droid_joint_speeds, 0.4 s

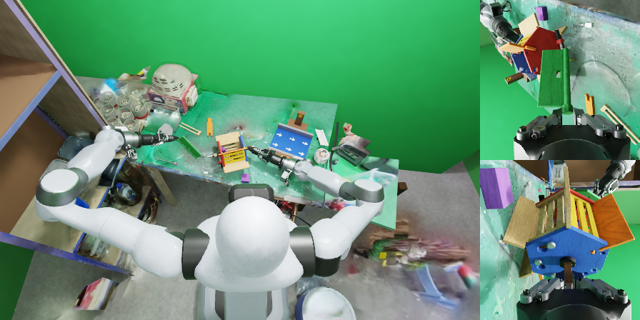R joints -8 46 -66 72 -36 21 38, 564 -41 95, 47 88 0, 1 0 100, 12. L joints -57 -25 122 -77 50 -37 -40, 559 303 201, 39 -74 -55, 11 63 -76, 17. Camera -128 30 1247, 48 -2 -88, -2 -100 1

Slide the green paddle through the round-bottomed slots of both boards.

[0.00, 0.00, 0.00, 0.00, 0.00, 0.00, 0.00, 1.00, -0.06, 0.29, 0.10, -0.42, -0.69, 0.26, 0.51, 0.97]
